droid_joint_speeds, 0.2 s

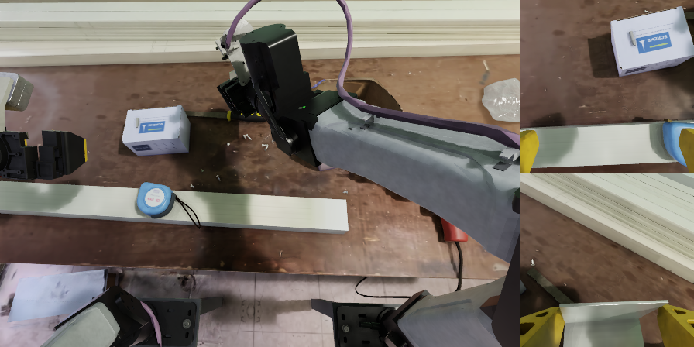R joints 35 99 64 8 9 -9, 429 43 184, 80 38 -45, 51 -83 20, 62. L joints 36 68 63 -57 22 36, 260 345 211, 58 -3 -81, -8 -100 -2, 94. Camera 62 -3 552, 41 3 -91, 2 -100 -3

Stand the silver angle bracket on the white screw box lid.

[0.32, 0.37, 0.37, 0.10, -0.09, -0.08, 0.37, 0.02, 0.08, 0.05, -0.04, 0.01, -0.01, 0.00]
